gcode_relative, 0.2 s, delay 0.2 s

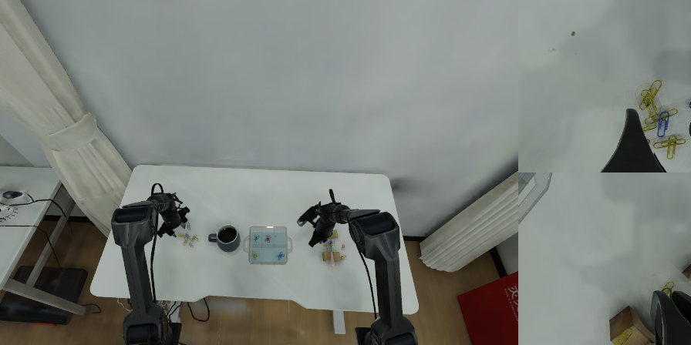R 357 -197 58, -2 -1 -100, 74 -68 -1, 7. L 380 362 49, -3 0 -100, 79 -61 -2, 41. Camera -84 10 1135, 57 3 -82, 4 -100 -1

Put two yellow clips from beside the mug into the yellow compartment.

T1 G91 G1 X-3.2 Y3.7 Z2.5 A0.0 B0.0 C0.2 S0.0
T2 G91 G1 X0.0 Y1.7 Z-5.4 A0.0 B0.0 C0.0 S32.0
